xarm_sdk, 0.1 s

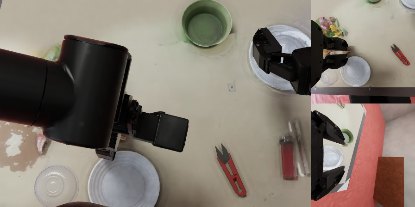R 477 -226 125, 81 12 -58, 14 -99 0, 82. L 305 81 23, 1 0 -100, -97 25 -1, 12. Camera 150 6 887, 24 -1 -97, -2 -100 0
right.set_servo_cartesian([476.6, -225.5, 125.5, -179.6, -54.5, 8.0])
right.set_gripper_position(850)
left.set_servo_cartesian([304.9, 81.0, 22.7, -179.7, 0.1, -104.4])
left.set_gripper_position(127)

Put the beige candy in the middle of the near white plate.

left.set_servo_cartesian([305.7, 81.2, 35.4, -179.4, 0.2, -104.3])
left.set_gripper_position(52)
